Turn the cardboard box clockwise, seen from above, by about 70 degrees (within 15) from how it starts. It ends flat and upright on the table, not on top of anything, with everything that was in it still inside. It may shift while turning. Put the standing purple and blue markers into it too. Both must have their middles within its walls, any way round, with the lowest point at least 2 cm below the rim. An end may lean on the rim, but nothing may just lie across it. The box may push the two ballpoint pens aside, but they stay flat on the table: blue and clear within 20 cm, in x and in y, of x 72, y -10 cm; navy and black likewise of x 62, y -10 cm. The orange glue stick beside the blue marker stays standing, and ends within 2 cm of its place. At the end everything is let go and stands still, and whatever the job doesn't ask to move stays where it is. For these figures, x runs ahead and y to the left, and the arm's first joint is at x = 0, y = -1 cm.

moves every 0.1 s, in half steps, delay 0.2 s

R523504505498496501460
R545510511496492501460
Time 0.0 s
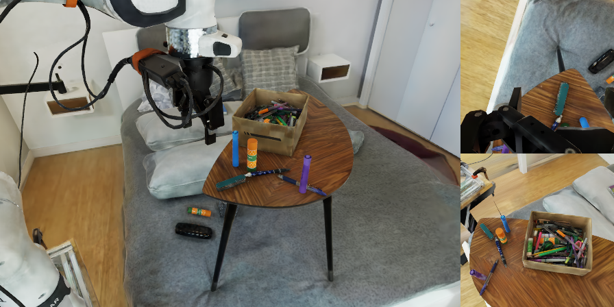C535 R480588385498600493438504578084e378518330

R573514519495486504460
R598516524491480505470
R608514524489478506480
R615514526487474504490
R618512528487470504500
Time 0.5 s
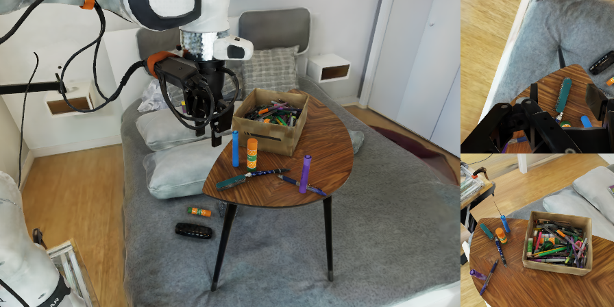C535 R486590388496600491434504575047e385517334

R613510527487468504500
R613508527485466507500
R613508527483464507500
R599504521484466509500
R597504522480464510500
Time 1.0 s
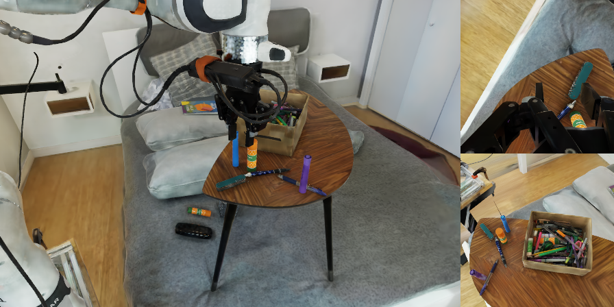C535 R504594392496599485422507562042e402518345

R599502521478460511500
R581498516482468510500
R584500520482466510500
R586500519480462510500
R593500521476456512500
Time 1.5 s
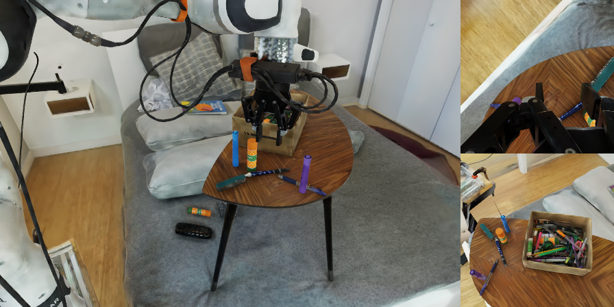C535 R520598396496597475410507543042e418523355

R589502522476456512500
R571502519482464508500
R562500518483468507500
R553496515483470507500
R545490511485472507500
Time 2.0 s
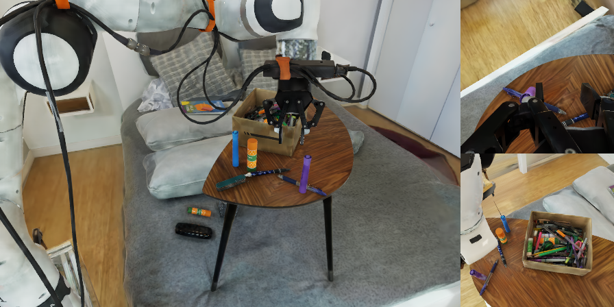C535 R533600399498593465402506519042e430531364

R539490511487476506500
R532494509487480506500
R527494506487480506500
R525496507489480506500
R525496507489480506500
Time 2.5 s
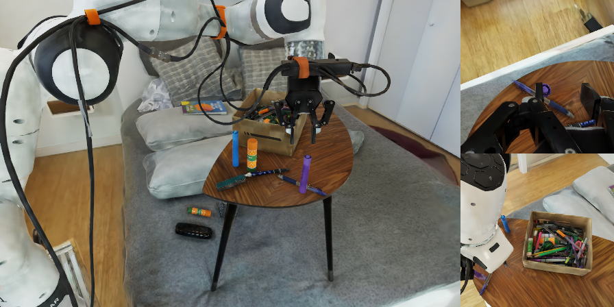C535 R540602401501591459400503504042e436537368

R523496505489480506500
R518494505491484505500
R513492502492490502500
R507488502494494502500
R504486501494496502500
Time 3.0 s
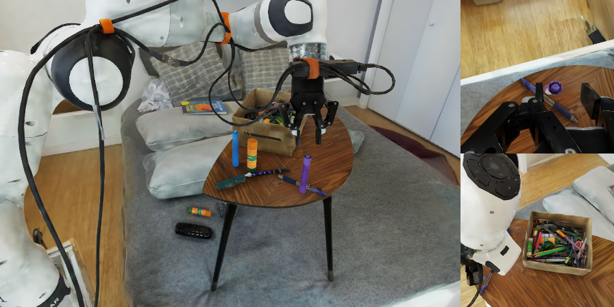C535 R543603402503589455400501493042e439541371

R502486499
R502488499
R503492501
R503496501
hold
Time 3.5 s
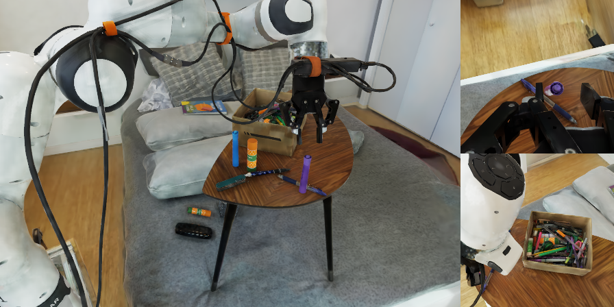C535 R544602402504588454400500492042e440542371

hold
hold
hold
hold
hold
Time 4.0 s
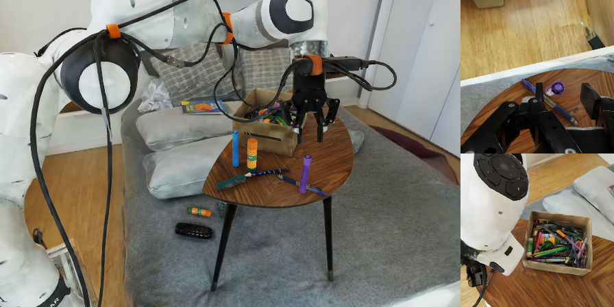C535 R544602402504588453400499491042e440543372

R496508489
R495516478
R495538477
R495554478
R497560484
R496546489
R495538491503502495500
R496532493505502494500
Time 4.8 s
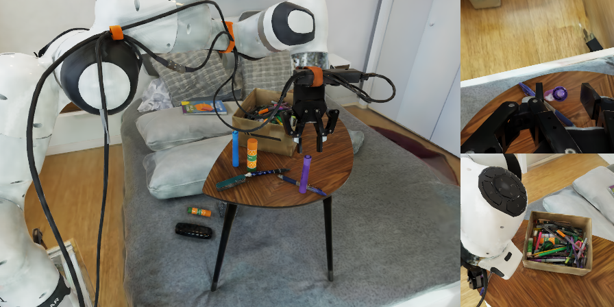C535 R544608400502587452400497491042e441543371

R496530495505502494500
R496528495505504494500
R496526493505504494500
R496526495505504494500
R496526495505504494500
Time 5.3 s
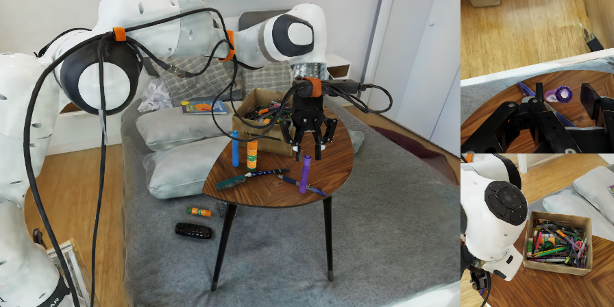C535 R544614399502587451401497490042e441543371

R496526495505504494500
R496520495505504494500
R496514495505502494500
R499510496505502494500
R499506496505502494500
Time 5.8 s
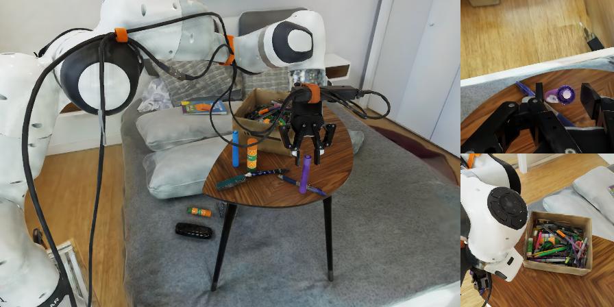C535 R544617399502587451401497490042e441543371

R496506495505504494500
R496506495505504494500
R494504494503502495500
R492504494
R490504495
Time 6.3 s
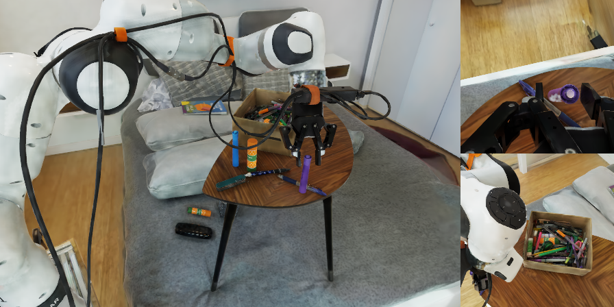C535 R545618399503588452400499491042e440542371

R492502496
R497502499
hold
hold
R503500503
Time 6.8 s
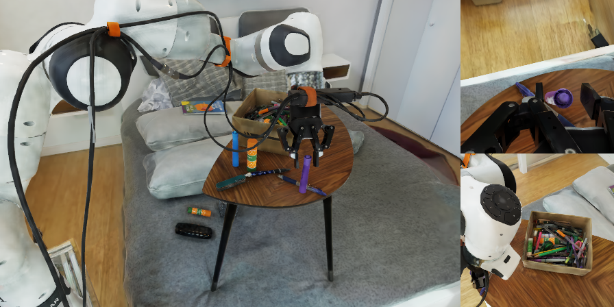C535 R543618398504588453400500491042e439540370

R503500503
R503500503
R503500503
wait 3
R503500501500502500460
R503500501500502500460
R503500501500500500461
R503502501501500502471
R503502501501500502481
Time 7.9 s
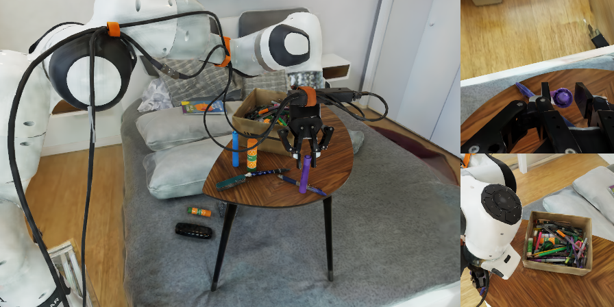C535 R543618399504588453400500491024e439540370

R503502501501500502482
R502502499501500502482
R500502500501500502482
hold
hold
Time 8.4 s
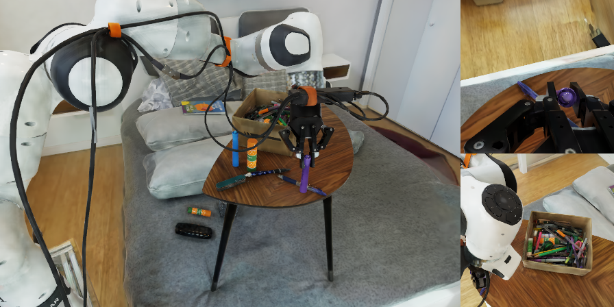C535 R544618399505588453400501491017e439540370

R497502497
R497502497
R496476499
R496452501
R492408513508506499490
R489376525517510495490
R480362548529516491490
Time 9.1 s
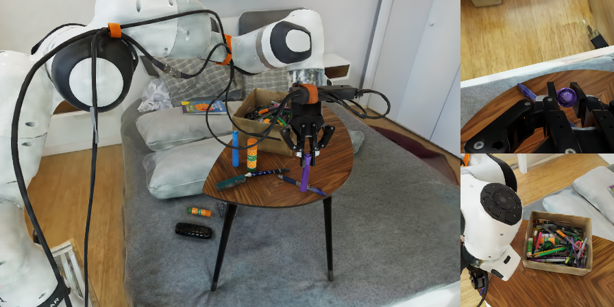C535 R544615399504588453400500492017e439540370

R468360565538520488490
R459386576540524487490
R454412580538526488490
R459440568532524490490
R458460572531524490490
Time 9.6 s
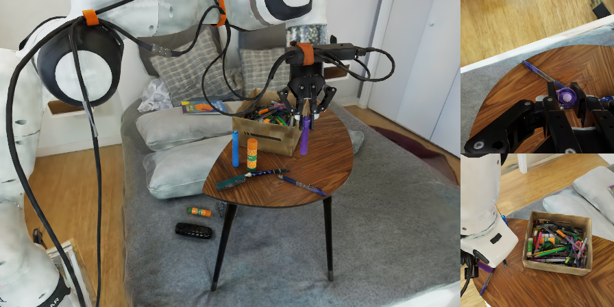C535 R541593409505595469400506502017e436537368

R462470579534524489490
R465478574532522488490
R459484576532522488490
R453486578534524487490
R452490574532522488490
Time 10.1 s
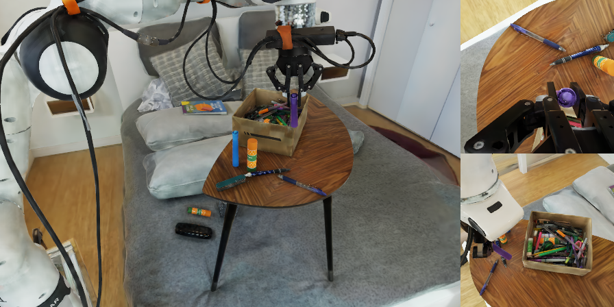C535 R536586423507599488402509517017e432533366

R446494576532524488490
R444498576532524488490
R445500572530522488490
R443506573532524488490
R443508573534524487490
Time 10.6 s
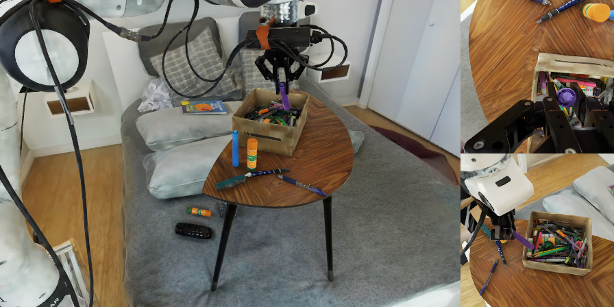C535 R531585439512599506405510530017e426529364

R445510566532524488490
R443514564532524488490
R443518566534526487490
R447516557530524488490
R447520552531522490490
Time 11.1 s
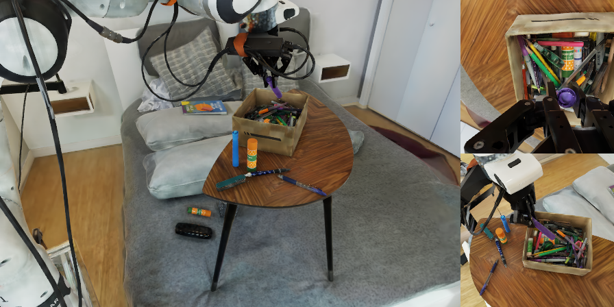C535 R525587455521595522411509544017e420526362

R451520545531522490490
R455518537529520491490
R460516525525518492490
R463514516521516493490
R467512508521514493490
